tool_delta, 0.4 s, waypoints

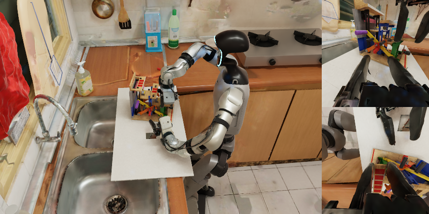R 30 809 994, 0 100 1, -100 0 -4, 27. L -19 853 930, -41 1 91, 91 -3 41, 40. Camera 919, 0 64 77, 100 0 0

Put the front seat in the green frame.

R498506499500500511473 L500500500500500500500
